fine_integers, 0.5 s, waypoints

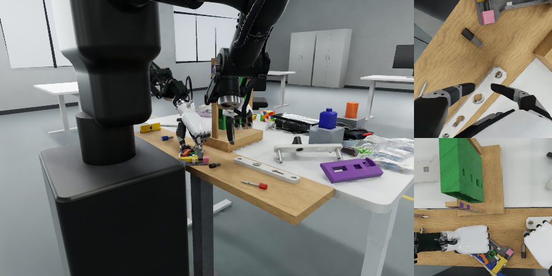R 284 -177 92, 13 13 -98, 67 72 18, 20, tips -3 115 203, -4 157 209, -13 120 143, -34 125 145, -52 130 146. L 229 -3 21, -28 -6 -96, 22 -98 -1, 22, tips 11 114 205, 12 157 210, 20 120 144, 41 126 145, 59 131 145. Camera -231 -769 348, 55 78 -30, 81 -58 -1
28422,-17672,9229,11271,28377,2589,2039,-299,11549,20317,-387,15675,20882,-1274,12022,14334,-3385,12469,14471,-5184,13038,14608,22934,-330,2126,30644,3412,-4472,2199,1065,11400,20545,1215,15686,20966,2024,11965,14399,4060,12558,14503,5851,13077,14548

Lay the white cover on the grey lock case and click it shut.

28479,-17756,9232,11277,28379,2577,2574,-301,11606,20303,-385,15605,20850,-1274,12022,14334,-3385,12470,14470,-5184,13038,14608,23279,1879,6126,30672,3395,-4473,8396,1016,9133,20761,1215,17728,21461,2023,11966,14396,4060,12557,14503,5851,13077,14548
